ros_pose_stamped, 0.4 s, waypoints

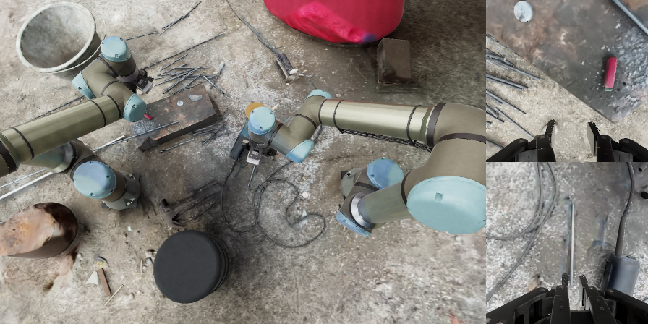R 125 -72 78, 2 0 -100, 31 95 1, 17. L 376 404 104, 10 15 -98, -85 52 -1, 44. Camera -207 -18 1082, 28 0 -96, -1 -100 -1
right_pose: {position: {x: 0.1250, y: -0.0722, z: 0.0783}, orientation: {x: 0.159, y: 0.987, z: 0.002, w: 0.009}}
right_gripper: {position: 0.0167}
left_pose: {position: {x: 0.3757, y: 0.4037, z: 0.1043}, orientation: {x: -0.488, y: 0.868, z: 0.042, w: 0.081}}
left_gripper: {position: 0.0444}

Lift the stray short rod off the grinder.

right_gripper: {position: 0.0170}
left_pose: {position: {x: 0.4436, y: 0.4358, z: 0.0802}, orientation: {x: -0.504, y: 0.864, z: -0.008, w: 0.000}}
left_gripper: {position: 0.0542}
